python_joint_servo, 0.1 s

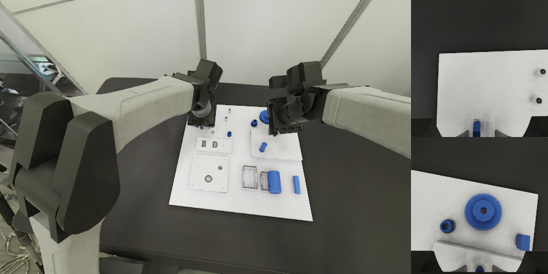R joints 10 115 82 -27 0 1, 448 -172 38, 50 8 -86, 16 -99 0, 35. L joints -23 128 100 -34 -11 -18, 469 67 27, 49 -1 -87, -5 -100 -1, 34. Camera 123 10 512, 53 8 -84, 8 -100 -4
right.servo_j([0.173, 2.005, 1.432, -0.467, 0.004, 0.010])
right.gripper.move(0.035)
left.servo_j([-0.408, 2.236, 1.748, -0.597, -0.184, -0.312])
left.gripper.move(0.034)

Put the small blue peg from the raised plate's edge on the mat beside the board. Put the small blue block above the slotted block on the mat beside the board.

right.servo_j([0.173, 2.006, 1.430, -0.464, 0.004, 0.010])
right.gripper.move(0.000)
left.servo_j([-0.394, 2.234, 1.751, -0.586, -0.169, -0.301])
left.gripper.move(0.000)
